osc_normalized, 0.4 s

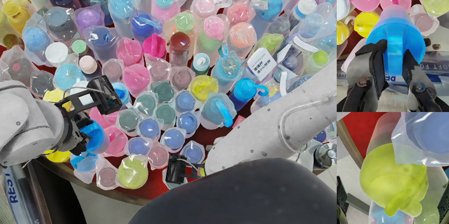R 196 -104 124, 0 1 -100, 90 -44 0, 107. L 350 155 333, 4 -17 -98, -97 -23 0, 14. Camera 194 21 1049, 20 -7 -98, -31 -95 0

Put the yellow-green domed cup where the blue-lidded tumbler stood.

[0.000, 0.001, -0.092, 0.000, 0.000, 0.000, -0.71, 0.000, 0.000, 0.000, 0.000, 0.000, 0.000, 1.00]
